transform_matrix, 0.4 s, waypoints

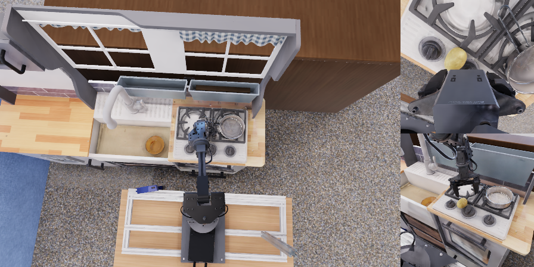R 269 9 79, -7 -13 -99, 63 -78 6, 54. Camera 76 17 1045, 22 2 -98, 8 -100 0
matrix: 0.778 0.625 -0.066 0.269 0.614 -0.778 -0.133 0.009 -0.135 0.063 -0.989 0.079; gripper: 0.054

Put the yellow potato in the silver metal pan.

matrix: 0.484 0.875 0.026 0.255 0.839 -0.455 -0.298 0.039 -0.249 0.166 -0.954 0.061; gripper: 0.055
